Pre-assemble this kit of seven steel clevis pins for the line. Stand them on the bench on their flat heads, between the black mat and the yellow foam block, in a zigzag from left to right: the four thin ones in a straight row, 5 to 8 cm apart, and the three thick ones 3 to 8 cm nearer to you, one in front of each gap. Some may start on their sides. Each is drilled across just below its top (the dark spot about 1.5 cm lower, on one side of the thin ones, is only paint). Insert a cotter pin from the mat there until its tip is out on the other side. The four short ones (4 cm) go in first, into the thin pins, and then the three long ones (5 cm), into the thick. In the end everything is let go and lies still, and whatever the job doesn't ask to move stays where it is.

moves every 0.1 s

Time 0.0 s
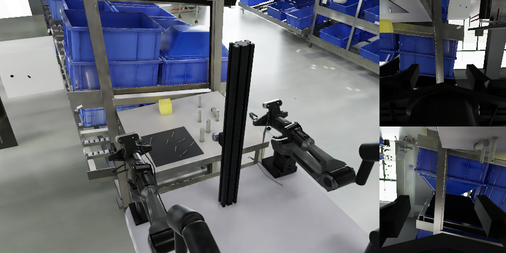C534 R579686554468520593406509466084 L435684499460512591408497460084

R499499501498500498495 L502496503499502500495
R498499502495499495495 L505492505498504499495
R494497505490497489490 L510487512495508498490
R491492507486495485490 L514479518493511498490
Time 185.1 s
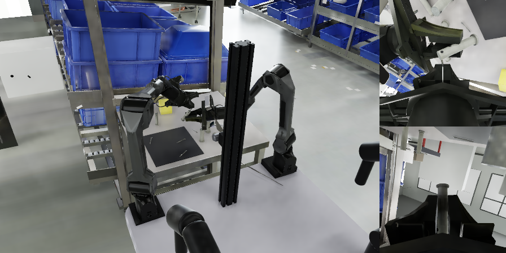C534 R494688547402518508496522403013 L503680557555570545417546530001

L499498500
L499497501
L499498501
L499498500
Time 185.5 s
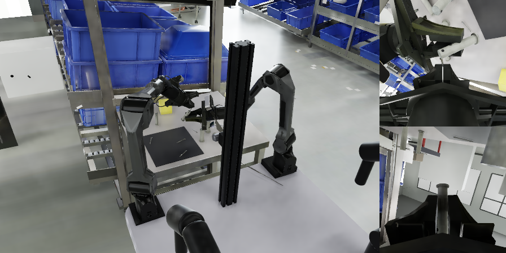C534 R494688547402518508496522403013 L503679557555570546417547530001

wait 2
R502500504500502500490
R504500508
R503500507
R503500506
R502500505
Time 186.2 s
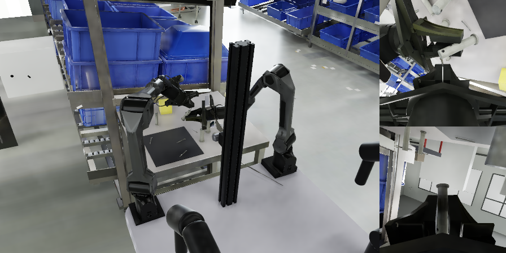C534 R495688548402518509495522403013 L503679557555570546417546530001

R502500504
R502500504
R502500504
R502500504
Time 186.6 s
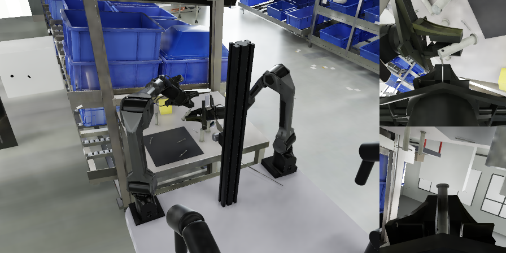C534 R495688548402519509496523403013 L503679557555570546417546530001

R502500504
R501499504
R501500503
R501500503
R501500503
R501500502
R501500502
R501500502
R500500502
R500500502
R500500502
R500500502
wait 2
L502502501
L503503502
L503503502
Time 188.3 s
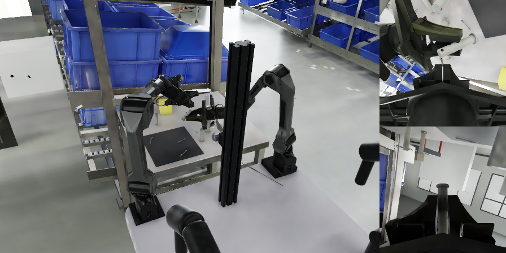C534 R495688548402518509496523403012 L503679557555569546417547530001

L503503501
L503503501
L503503501
L503503501
L503503501
L502503500
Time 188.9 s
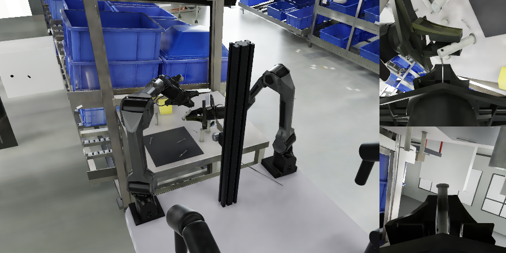C534 R495688549402518509495522403012 L503679558555569547417546530001

L502503500
L502502499
L502502499
L502502499
L502501499
L502501499
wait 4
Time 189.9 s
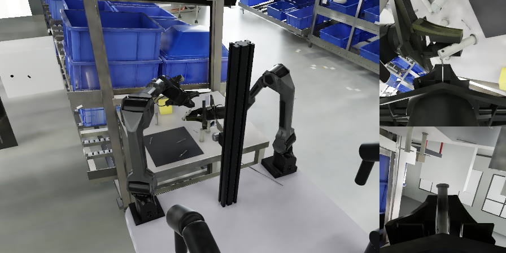C534 R495688549402519509495522403012 L503679558555570546417546530001

hold
hold
R500500497 L496499502
R499501492 L495498505
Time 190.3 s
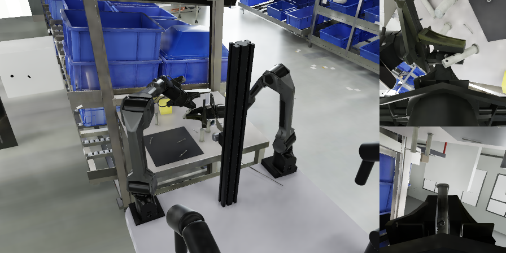C534 R495687551402518512492521403012 L505680556556570543417547531000

R499501491 L495498505501497500500
R499501492 L495498505
R499501493 L495498505
R500500494 L496498504
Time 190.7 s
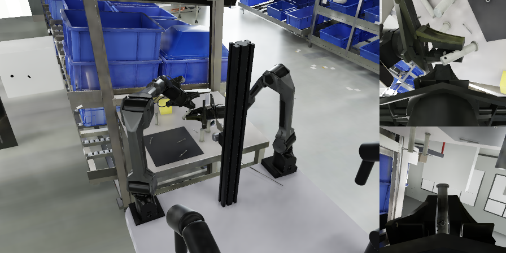C534 R495688550402518511493522403013 L504680557556570544417547530000

R500500496 L498498503
R500500498 L499498502
L500498501
hold
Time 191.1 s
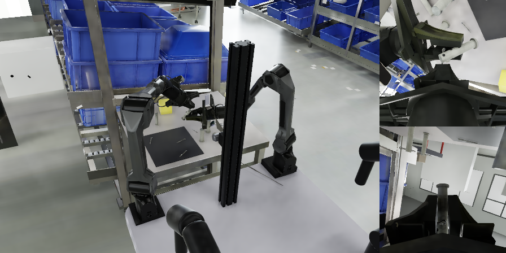C534 R495688549402519510494522403013 L503680557555570545416547529000

hold
hold
hold
hold
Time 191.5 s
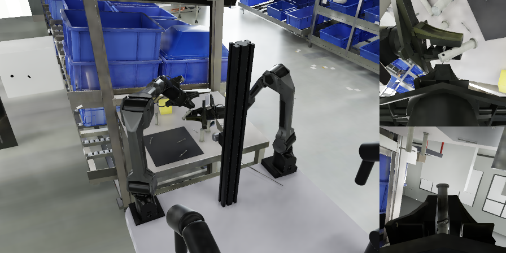C534 R495688549402519510494522403013 L503680557555570545416547529000

hold
L500495501
L501493501
L500486501
L499481500
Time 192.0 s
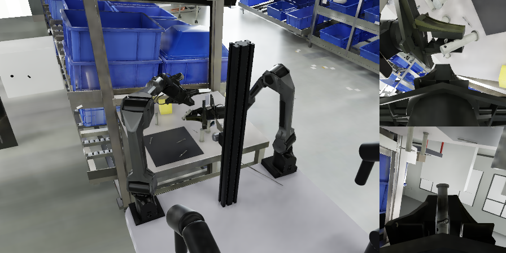C534 R495688549402518510494522403013 L503677559555570547416546529000

L488478496500499501500
L477477492501496502500
L457478485503490504500
L444479479505486505500
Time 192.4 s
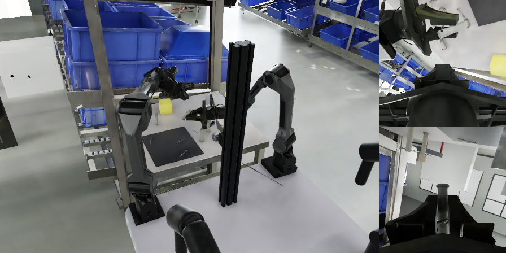C534 R495688549402518510494522403013 L494667557550569553413543525000

L434488470506482507500
L430497466506481508500
R498499500500502501490 L431503463506479509500
R496499500 L433505462507479509500
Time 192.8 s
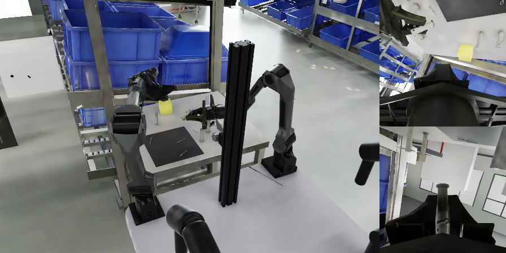C534 R495688549402518510494522403013 L471663544531567567406534509000

R490498500498504501490 L438509459507479510500
R486498500497505501490 L441513458507479510500
R481500499495508500490 L445517458507480511500
R477501499494509500490 L448521458506480511500
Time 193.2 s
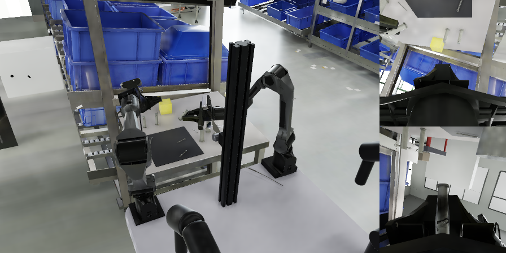C534 R490687547402517514489518402013 L453664528508562578404525490000

R476503497493509499490 L453524458505480511500
R476504495493509499490 L456527459505480512500
R477505492492507498490 L460530460505480513500
R477506489493506498490 L462532461504480513500
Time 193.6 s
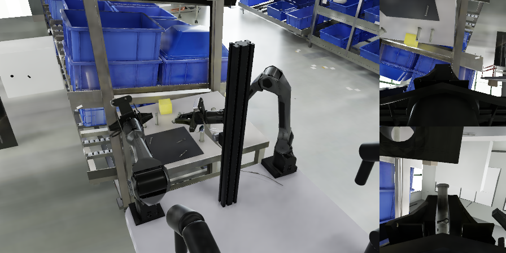C534 R483689543404519521481510402013 L440671511483554583406515470000

R477508488494503498490 L466533464503481512500
R476509487495502499490 L468533466503482512500
R475509486496499499490 L474530474502485511500
R474509485497498500490 L478526480501488510500
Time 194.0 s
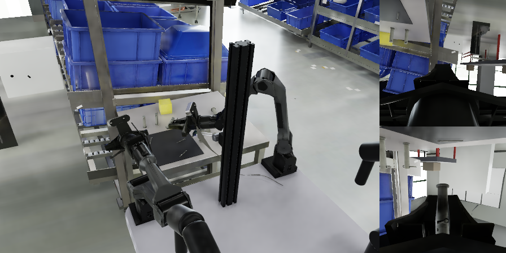C534 R476693539405523522479503402013 L433680499461545580412507453000

R475510485498497500490 L483518489499492507500
R475510485499497500490 L486513495498495505500
R478509487 L489508500498497503500
R481507489500498501490 L491506503498498503500
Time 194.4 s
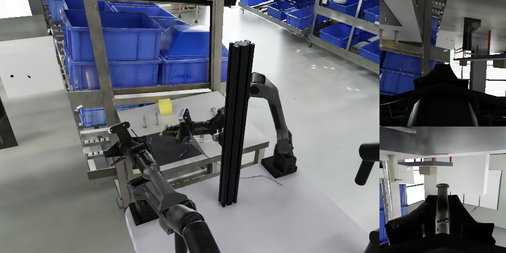C534 R470700534405526519481501402013 L430683495454542578415505448000

R485506491 L493504504497500502500
R487504493 L494504505497500502500
R488503494501498503490 L494504505497500502500
R489503495501499502490 L494504505497500502500
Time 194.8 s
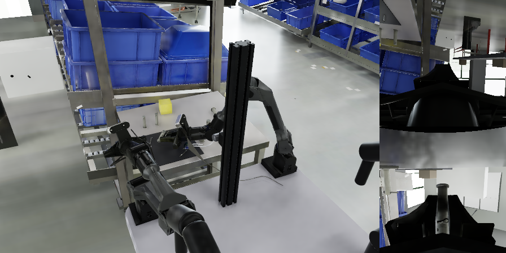C534 R467705533406527519481500402013 L430682495454541579415505448000

R489500495498499501490 L495505504497500502500
R490498496496500500490 L497505503497500501500
R491496497492501498490 L498504501
R493496497489501496490 L499502500
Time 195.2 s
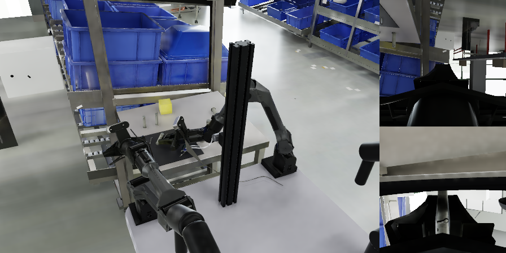C534 R466709532407531519479495402013 L429684496453543578415502448000

R494495497486502494490
R495491498485503494490
R495487498485504494490
R496488498485504493490
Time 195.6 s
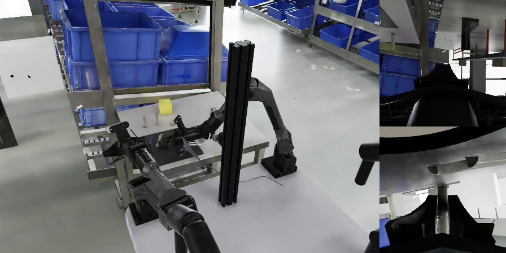C534 R465711532411542517472480406013 L429684496453543577415501447000

R496488498485505493490
R497489498485505492490
R497489498485506492490
R498490498485506492490
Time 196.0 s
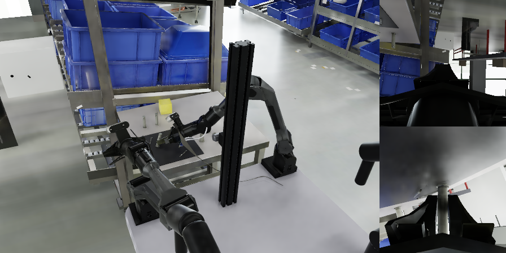C534 R465711532417553516462467414013 L429684496453543577415502447000

R498490498486506492490
R499490498487506492490
R500490498490505493490
R501490498492504494490
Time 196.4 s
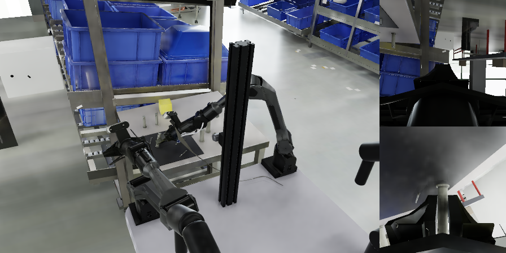C534 R464711532422561514453458422013 L429684496453543577415502447000

R501490498495502496490
R501491498497500497490
R501490498
R501490498
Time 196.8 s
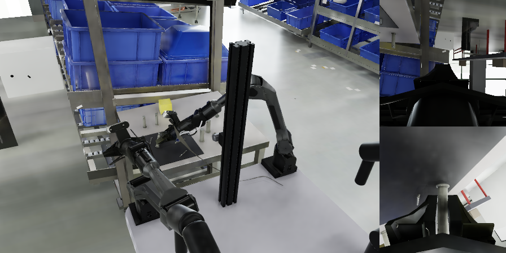C534 R464711532425564513448455427013 L429684496453543577415502447000

R501490499502498499490
R501490500503498499490
R500491500
R499492500
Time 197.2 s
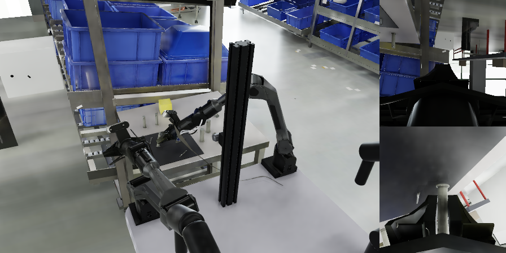C534 R465710531426566513449457426013 L429684496453543577415502447000

R498494500
R499497500
hold
hold
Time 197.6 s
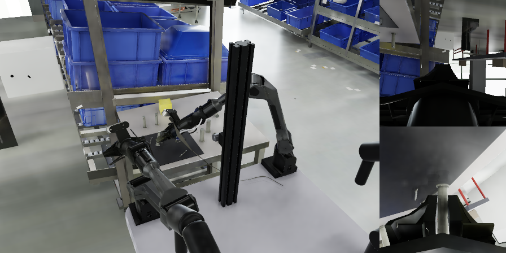C534 R465709532425565513449457425013 L429684496453543577415502447000

hold
hold
hold
hold
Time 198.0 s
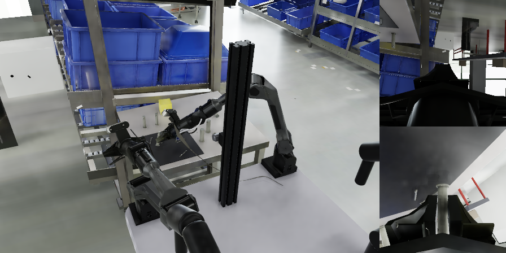C534 R465709531425565513449457425013 L429684496453543577415502447000

R500496500500500501490
R500493500
R500485503500500502490
R501480506501500503490
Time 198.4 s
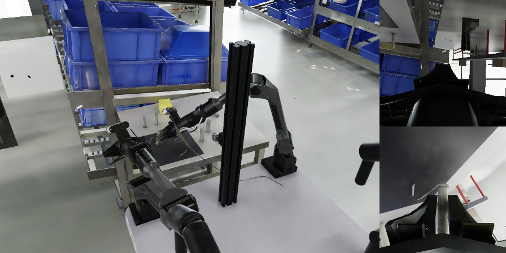C534 R465706531424564513450456425013 L429684496453543577415502447000

R504475517503500501490
R508472528505501498490
R516480546508501493490
R523489557511501489490
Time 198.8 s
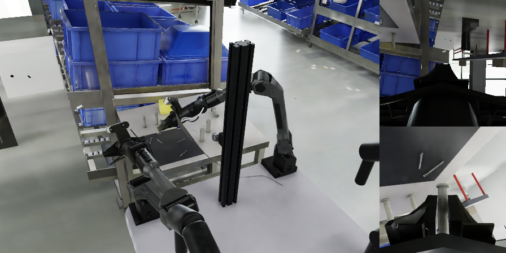C534 R467697541426564517449462423013 L429684496453543577415502447000

R530505565511499486490
R535516567510498484490
R538521564508495484490
R539524560506493486490
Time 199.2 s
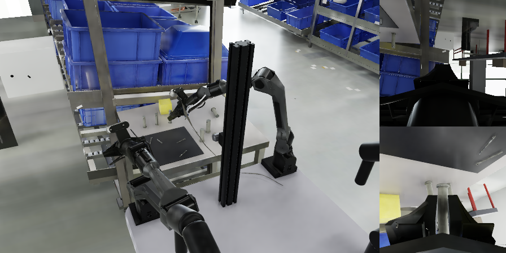C534 R477698560434571524447478418013 L429684496453543577415502447000

R540525555505491488490
R539525551503490490490
R537520546503488494490
R536516543503487497490
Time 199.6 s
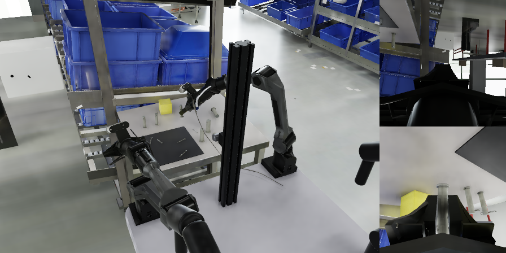C534 R491702581439575524456492411013 L429684496453543577415502447000

R534510540504487501490
R532506539504487503490
R527505531504488505490
R521506523503489506490
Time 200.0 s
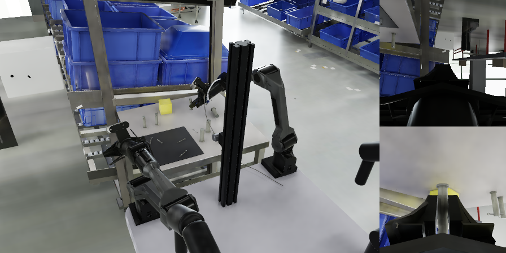C534 R502702596435572526465503406013 L429684496453543577415502447000

R512511510499491506490
R505516501496493506490
R498519491493494505490
R496520486491495504490
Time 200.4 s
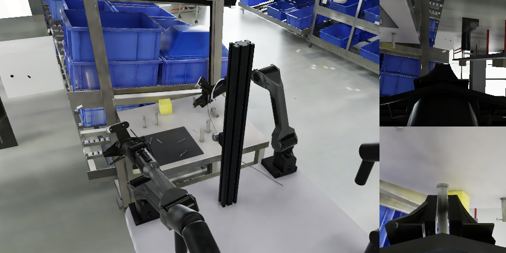C534 R506704604433568529470511405013 L429684496453543577415502447000

R496519484490496504490
R496517484490497504490
R496513484490497504490
R497510485490498504490
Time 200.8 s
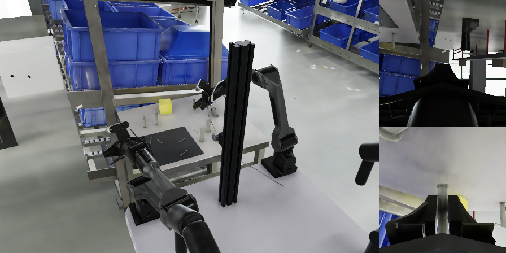C534 R506707603432568528471511405013 L429684496453543577415502447000

R497508485490498504490
R497508485490498504490
R496508485490497504490
R496508485490497504490
R496507485491497504490
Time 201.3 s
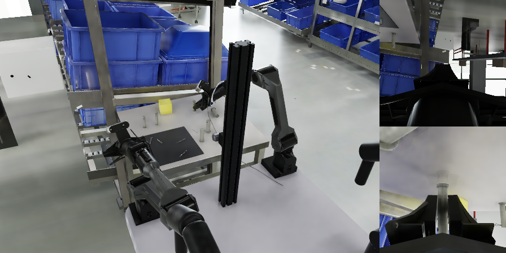C534 R506709603432568526470507405013 L429684496453543577415502447000

R496504486493497503490
R496501490496497502490
R497499494498498501490
R498499496
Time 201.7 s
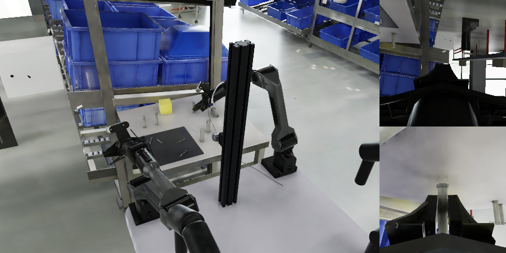C534 R505709600430568522472502404013 L429684496453543577415502447000

hold
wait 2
R500501499
R500502499
R499504499
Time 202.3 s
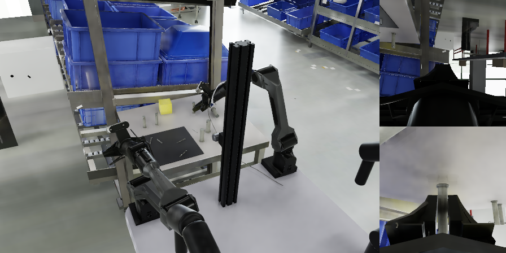C534 R505709600430568522472502404013 L429684496453543577415502447000

R499505499
R499505500
R499506500
R499505500500500500522
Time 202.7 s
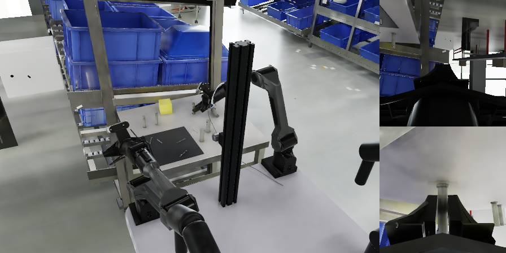C534 R505711600430568521472501404015 L429684496453543577415502447000

R500504500500500500522
R500502500500500500516
R500503500
R501503499
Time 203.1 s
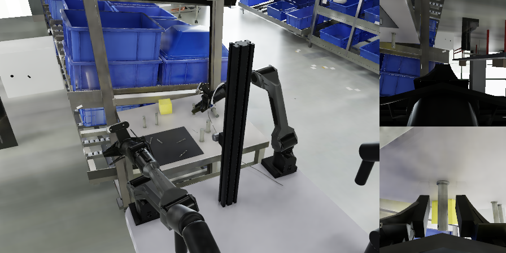C534 R505711600429567522472501404033 L429684496453543577415502447000

R502502499
R506497498
R510491498
R514478497
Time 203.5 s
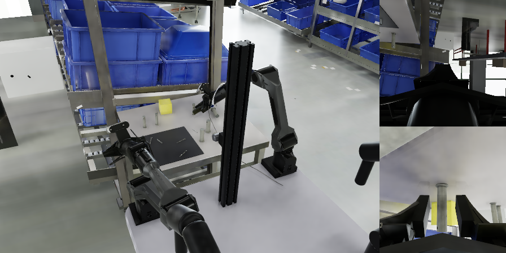C534 R507710599430568521472501404033 L429684496453543577415502447000

R515465496
R510460490498498499500
R504461484496498498500
R495472473491498494489
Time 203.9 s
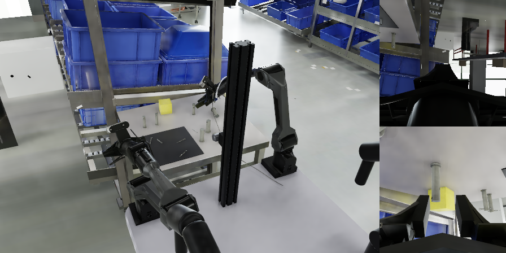C534 R509699595430569517474497403031 L429684496453543577415502447000

R488481464487499490489
R484497453484501484494
R484508447483503480500
R489513451486508477500
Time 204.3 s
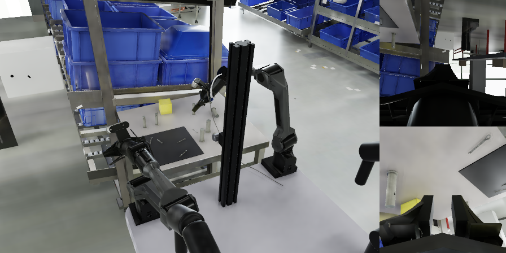C534 R505698580441581502475484405023 L429684496453543577415502447000

R494513457490511476500
R498514470497516477500
R500516479503520478500
R499517490509520482500
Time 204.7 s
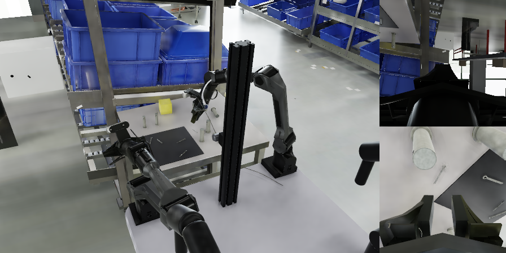C534 R504704564467594497458482411023 L429684496453543577415502447000

R497517497512519487500
R495514505512514492500
R494513508511509496500
R494509511509504499500
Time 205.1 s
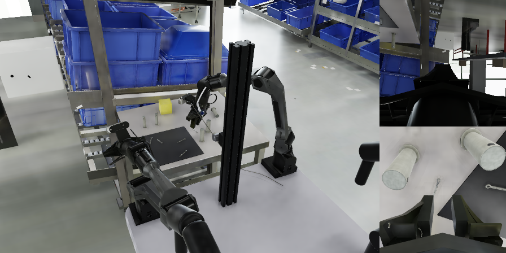C534 R505708559482598508440496420023 L429684496453543577415502447000

R494506512508501501500
R494504512507499502500
R494503511507499502500
R494503511507498502500
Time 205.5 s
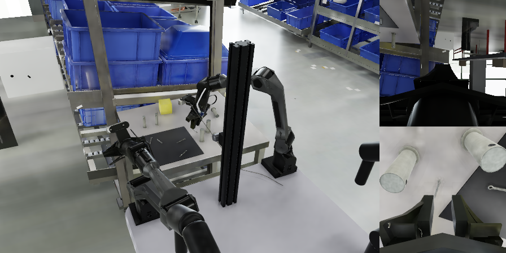C534 R505709560483598510439497421023 L429684496453543577415502447000

R494502511507498502500
R494502509505499502500
R496501506503499501500
R498500503
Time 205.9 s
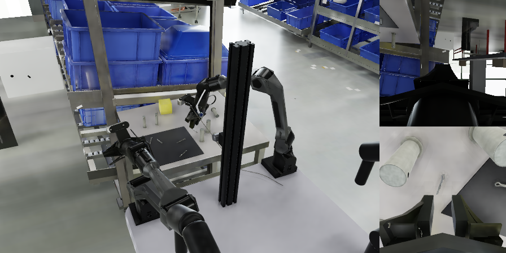C534 R504710562482597514440500420023 L429684496453543577415502447000

hold
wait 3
R499501500
R499504500
R499509501
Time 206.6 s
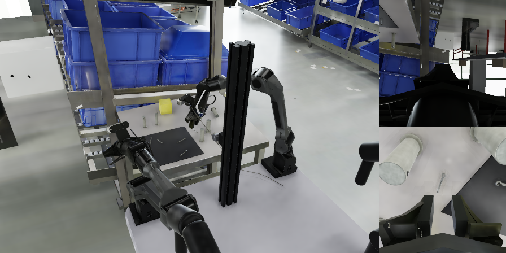C534 R503710562481597514440500420023 L429684496453543577415502447000

R499514500
R500517500
R500517500
R500514500
